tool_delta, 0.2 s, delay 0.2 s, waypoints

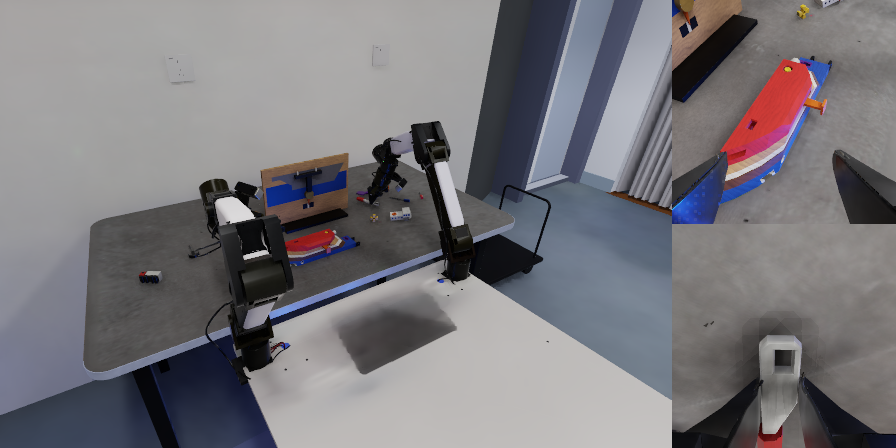R 141 642 1314, -28 95 15, -45 1 -90, 18. L -162 479 831, 48 51 72, 83 1 -56, 55. Camera 666, 0 49 87, 100 0 0

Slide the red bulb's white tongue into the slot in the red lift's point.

R500558469499498500482 L530483519480497514476
